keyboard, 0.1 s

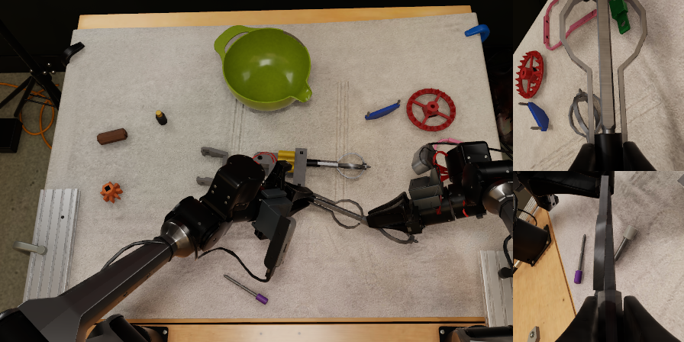R 149 836 240, -90 42 -6, 30 72 62, 14. L 27 837 281, 75 60 28, -30 69 -65, 15. Camera 968, -6 93 37, 100 7 0

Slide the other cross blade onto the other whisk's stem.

R> x14 L> d2 s1 x15
